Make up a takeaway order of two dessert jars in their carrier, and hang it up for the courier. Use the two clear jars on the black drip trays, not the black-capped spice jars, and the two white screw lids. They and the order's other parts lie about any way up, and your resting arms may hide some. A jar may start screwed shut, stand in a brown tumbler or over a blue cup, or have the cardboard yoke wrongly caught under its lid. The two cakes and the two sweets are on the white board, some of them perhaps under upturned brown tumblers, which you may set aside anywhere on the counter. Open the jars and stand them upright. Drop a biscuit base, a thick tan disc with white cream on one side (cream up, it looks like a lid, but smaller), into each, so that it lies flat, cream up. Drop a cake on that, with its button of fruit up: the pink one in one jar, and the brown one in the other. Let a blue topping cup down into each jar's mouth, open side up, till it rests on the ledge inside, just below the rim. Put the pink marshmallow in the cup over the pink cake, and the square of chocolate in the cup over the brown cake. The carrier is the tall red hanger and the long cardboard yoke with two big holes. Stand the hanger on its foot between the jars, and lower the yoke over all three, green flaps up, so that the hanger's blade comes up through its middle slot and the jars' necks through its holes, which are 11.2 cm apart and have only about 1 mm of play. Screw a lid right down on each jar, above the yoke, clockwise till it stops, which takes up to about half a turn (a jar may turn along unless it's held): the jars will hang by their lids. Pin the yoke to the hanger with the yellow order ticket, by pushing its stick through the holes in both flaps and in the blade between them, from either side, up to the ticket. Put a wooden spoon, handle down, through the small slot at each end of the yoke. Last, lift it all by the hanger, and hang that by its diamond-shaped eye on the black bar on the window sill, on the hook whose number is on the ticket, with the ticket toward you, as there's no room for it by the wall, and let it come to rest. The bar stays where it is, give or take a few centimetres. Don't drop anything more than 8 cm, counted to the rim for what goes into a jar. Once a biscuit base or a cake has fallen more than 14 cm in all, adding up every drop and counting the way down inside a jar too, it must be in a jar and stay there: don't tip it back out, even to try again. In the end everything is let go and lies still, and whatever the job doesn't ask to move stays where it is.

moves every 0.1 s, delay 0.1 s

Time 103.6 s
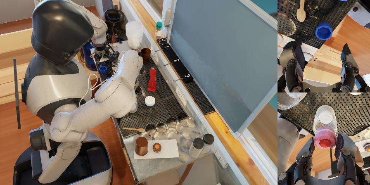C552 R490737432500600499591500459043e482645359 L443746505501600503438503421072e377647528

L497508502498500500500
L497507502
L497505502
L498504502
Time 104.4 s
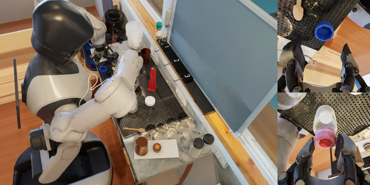C552 R490737432500600498591500459043e482645359 L441751507501600500439501420072e375650530

hold
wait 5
R500505500501500499490
R500509499
R499510499
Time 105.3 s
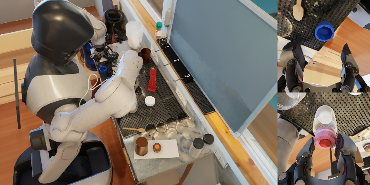C552 R490738431500600499591499459043e482645359 L441751507501600500439501420072e375651530

R500508500
R500507500
R501507500
R500507500
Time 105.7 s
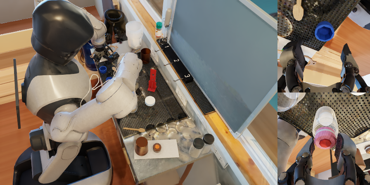C552 R490741431500600499591499459043e483646360 L441751507501600500439501420072e375651530

R500507501
R500505501
R501503500501500500514
R501502500501500500508
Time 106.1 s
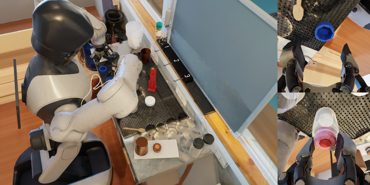C552 R490743431500600499591499459043e483647360 L441751507501600500439501420072e375651530

R501501500501500500506
hold
hold
hold
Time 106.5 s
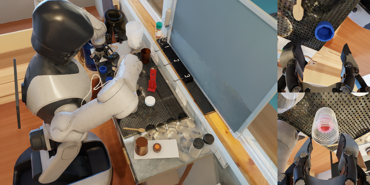C552 R490743431500600499591500459051e483647360 L441751507501600500439501420072e375651530

hold
hold
hold
hold
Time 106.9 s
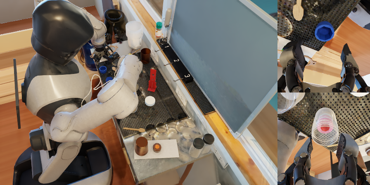C552 R490743431500600500591500459051e483647360 L441751507501600500439501420072e376651531

R500491501 L500512499500505500500
R500484501 L500521498500509500500
R500485501 L498517496499507501500
R499486500 L498511496499504501500
R499485499 L500508498
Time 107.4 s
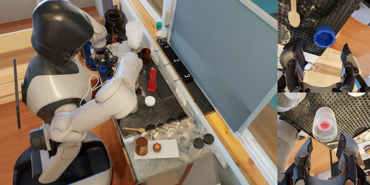C552 R490739431501600500591499459051e482645359 L441757507501600500433501426072e378653532

R500485500 L500507499
R500487500 L500506499
R499491500 L500504500500501500500
R499495500 L500504500
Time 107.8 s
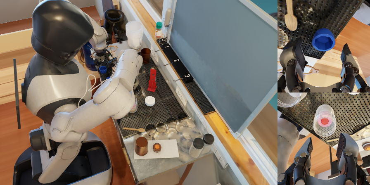C552 R490734431501600500591499459051e481644357 L441760507501600499432500427072e380654533

R498498500 L501505499
R499498500 L501505499
R499498500 L500505500
R499499499 L500505501
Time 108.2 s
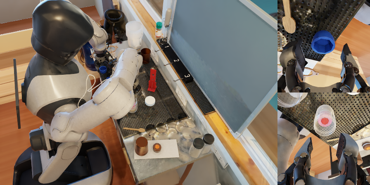C552 R490733432501600500591499459051e480644357 L441762506501600499431500428072e382654534

R498499499 L500504500
R498499499 L500502500500500500460
R498499499 L501500500500500500460
R499499499 L501500500500500500460
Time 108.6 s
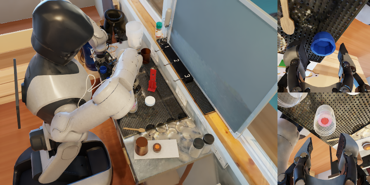C552 R490733431501600500591499459051e480644357 L441763507501600499431500428054e382655534

L501500500500500500460
L500500499500500500460
L500500500500500500460
hold
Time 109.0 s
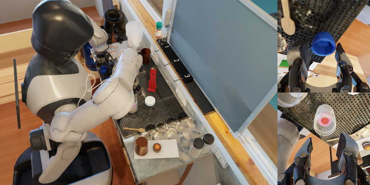C552 R490733431501600500591500459051e480644357 L441763507501600499431500428047e382655534

hold
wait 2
R505503489500502500500 L500485499
R512507478500504500500 L500470499
R511507482500503500500 L502475501
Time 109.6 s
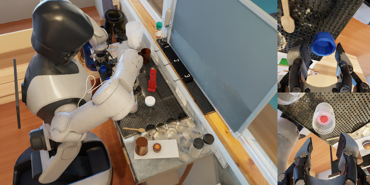C552 R491734428500600500591500458051e480644355 L440760506500600499431499427047e381654533

R511507483500503500504 L507478493501499499490
R513509478500504500500 L510474484501498500490
R511507482500503500500 L510479488
R512507480501503499500 L512487485501499499490
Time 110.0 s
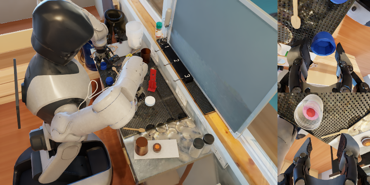C552 R496736420499600499588500453053e481646348 L443750503500600499433500426047e380649530

R516509475501504499500 L516488477500497500490
R517511470500506500506e504513472 L519487472500497500490
R517511470500506500506e503515472 L519487472501497500490
R515513469500505501506 L518487472501498500490
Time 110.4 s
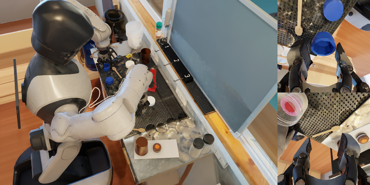C552 R502739410501600499586499448057e481648340 L449745493501600499437500423047e388643525

R515513468500505501500 L518487472500498500490e525492489
R516511469500506501505 L519487472500497500490e525494489
R516511469500506500500 L519488472500497500490
R517511469500505500505 L519489472501498500490
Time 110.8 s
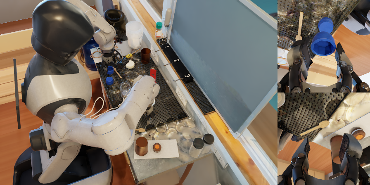C552 R509744398500600499582500442063e481653330 L457740482501600499440500420047e399639520

R516511469500505500500 L518490471501498500490
R516511469500506500500 L519491470500497500490
R516511469500506501500 L519493470500497500490
R517511469500506501500 L519495470500497500490
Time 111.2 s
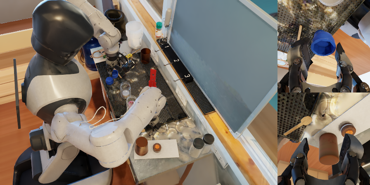C552 R516748386500600499578500437066e479657322 L465736470501600499444500417047e409635512

R517511468500506500500e496516481 L519496470500497500490e527502483
R517511468500505500500e496516482 L519498469500497500490e527504483
R516511470500505500500 L518500468500497501490
R510507481500504500500 L518501469500497501490
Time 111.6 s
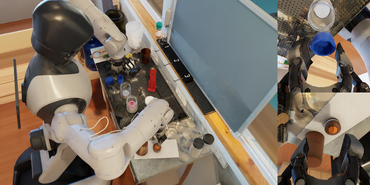C552 R523753374500600499573500432066e477662316 L473735458501600499449500414047e419635504

R503503493 L519502469500497500490
L519502469500497500490
L518502468500497500490
Re500494504 L510501481
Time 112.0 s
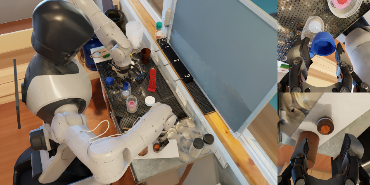C552 R524754371499600499571500430066e477664314 L481735446501600500453500411047e428637495

Re499493505 L508501483500499501490e513508492
L511501482500498501490e515509490
L511502479
L505501488
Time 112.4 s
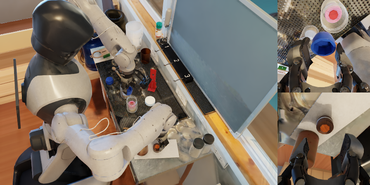C552 R524754370499600499571500430066e476662315 L486736439501600500456500410047e434640490

R501500502 L504500490500498500490
L505500490
L504501489
L503501491
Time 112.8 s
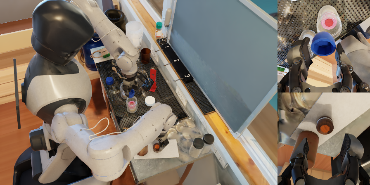C552 R524754370499600499571500430066e476662315 L489736435502600500457500410047e437641486

Re500494504 L502500493500499501490
Re500494504 L502500494
L502500494
L501500494
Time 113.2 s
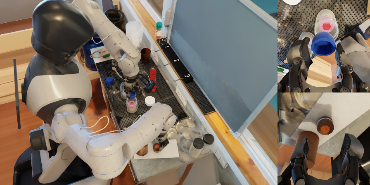C552 R524754370499600499571500430066e476661316 L490736433501600500458500409047e438642484

L501500495
L500500495
L499500497
L499500498
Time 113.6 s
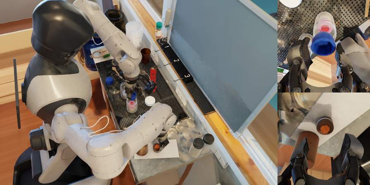C552 R524754370499600499571500430066e476661316 L491736431501600500458500409047e439642482

hold
hold
L498500499
L498500499
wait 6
L499506500499499500490
L498511500
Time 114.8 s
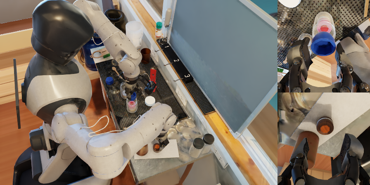C552 R524754370499600499571500430066e476661316 L491737431501600500458500409047e439643482

L498510500
L499508501
L500507501
L500507501
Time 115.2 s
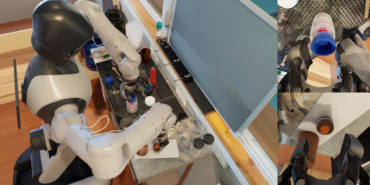C552 R524754370499600499571500430066e476661316 L490740430501600499459499409047e440644483

L501505501
L501505501
L501505501
L501506501
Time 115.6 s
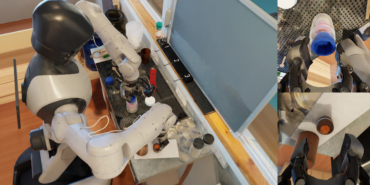C552 R524754370499600499571500430066e476661316 L490742430501600499459499409047e441645483

L501506501
L500505502
L500502502500499499514
L501501501500499499508
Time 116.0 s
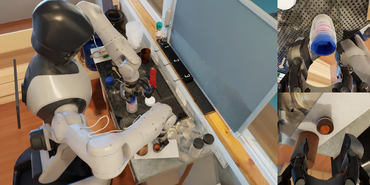C552 R524754370499600499571500430066e476661316 L490744430501600499459499409048e442645483

L501500501500500500506
hold
hold
hold
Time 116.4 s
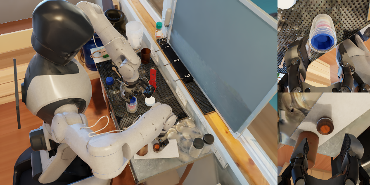C552 R524754370499600499571500430066e476661316 L490744430501600499459499409055e441645483

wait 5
R500511500500498500500 L500491500
R500520499 L500483500
R498518498499498501500 L502484499
R498513498 L502486499
R500510499 L500485499
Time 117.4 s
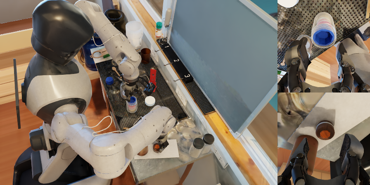C552 R524759370500600499573500432066e478662317 L490740431501600499459500409055e440643483

R500509499 L501484499
R500507499 L501487499
R500505499 L501491499
R501506498 L501495499
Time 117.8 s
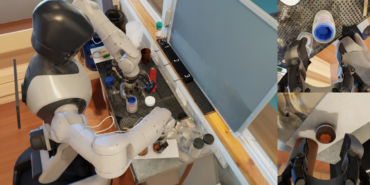C552 R524762371499600499573500432066e479663317 L490735431501600499459500409055e438642483

R501506498 L500497499
R500506498 L500498499
R500506499 L500498499
R500507499 L500498499
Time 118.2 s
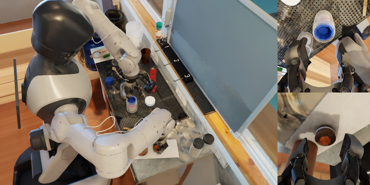C552 R524764370499600499573500432066e480663318 L491734431501600499459500409055e438642483

R500506499 L500498499
R501504499499500500460 L500498499
R501502499499500500460e501505498
R501501499500500499460e500505497
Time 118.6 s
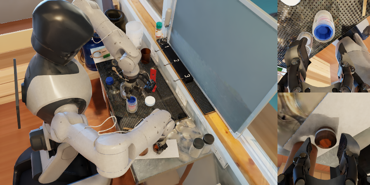C552 R524766370499600499573500432048e480664318 L490734431501600499459499409055e438642483

R499501499500500500460
R500500499500500500460
R500500499500500500460
hold
